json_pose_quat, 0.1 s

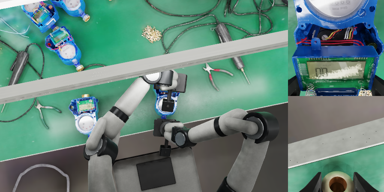R 316 -56 27, 26 6 -96, 24 96 12, 32. L 461 -103 153, 10 -3 -99, 32 95 0, 70. Camera 241 40 1458, 14 -3 -99, -19 -98 0
{"right": {"position": [0.316, -0.056, 0.027], "rotation": [0.126, 0.129, 0.983, 0.045], "gripper": 0.032}, "left": {"position": [0.461, -0.103, 0.153], "rotation": [0.052, 0.160, 0.986, -0.008], "gripper": 0.070}}

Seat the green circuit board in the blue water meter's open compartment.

{"right": {"position": [0.320, -0.061, 0.026], "rotation": [0.130, 0.133, 0.982, 0.041], "gripper": 0.019}, "left": {"position": [0.460, -0.105, 0.150], "rotation": [0.047, 0.164, 0.985, -0.011], "gripper": 0.057}}
